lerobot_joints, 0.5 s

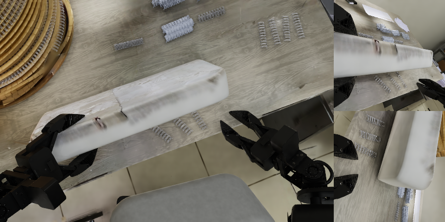R joints 31 -12 -4 -151 9 45 47, 354 -118 43, 65 60 -47, 68 -73 2, 29. L joints 70 40 52 -163 6 14 -36, 302 209 149, 65 -54 -53, -74 -29 -61, 72. Camera 143 4 869, 27 4 -96, 1 -100 -4
{"right_j1.pos": 30.7, "right_j2.pos": -12.3, "right_j3.pos": -3.5, "right_j4.pos": -151.2, "right_j5.pos": 8.6, "right_j6.pos": 45.4, "right_j7.pos": 46.9, "right_grip.pos": 31, "left_j1.pos": 69.5, "left_j2.pos": 39.9, "left_j3.pos": 52.1, "left_j4.pos": -162.6, "left_j5.pos": 6.1, "left_j6.pos": 14.2, "left_j7.pos": -35.9, "left_grip.pos": 78}

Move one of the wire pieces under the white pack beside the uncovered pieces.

{"right_j1.pos": 37.7, "right_j2.pos": -10.6, "right_j3.pos": 10.0, "right_j4.pos": -154.8, "right_j5.pos": 11.8, "right_j6.pos": 45.6, "right_j7.pos": 28.9, "right_grip.pos": 30, "left_j1.pos": 69.5, "left_j2.pos": 39.9, "left_j3.pos": 52.1, "left_j4.pos": -162.6, "left_j5.pos": 6.1, "left_j6.pos": 14.2, "left_j7.pos": -35.9, "left_grip.pos": 49}
